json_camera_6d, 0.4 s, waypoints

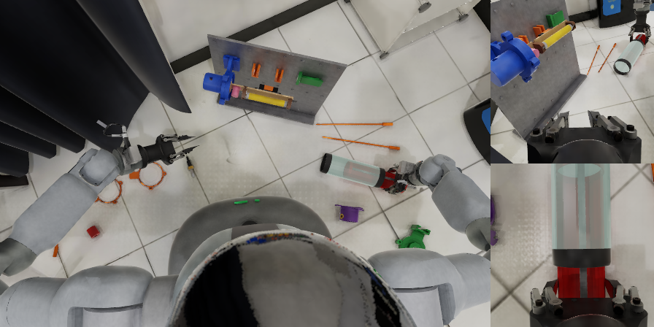R 555 68 1251, -9 15 98, 27 -95 17, 69. L -162 -68 1012, 75 -27 61, 34 94 0, 29. Camera 1268, 0 -18 -98
{"right": {"position": [0.555, 0.068, 1.251], "rotation": [-0.959, -0.278, -0.047, 0.267, -0.949, 0.169], "gripper": 0.069}, "left": {"position": [-0.162, -0.068, 1.012], "rotation": [0.568, -0.209, -0.796, 0.343, 0.939, -0.003], "gripper": 0.029}}

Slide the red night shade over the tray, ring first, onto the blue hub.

{"right": {"position": [0.696, 0.106, 1.241], "rotation": [-0.959, -0.282, -0.038, 0.272, -0.947, 0.168], "gripper": 0.029}, "left": {"position": [-0.162, -0.068, 1.012], "rotation": [0.568, -0.210, -0.796, 0.343, 0.939, -0.003], "gripper": 0.029}}
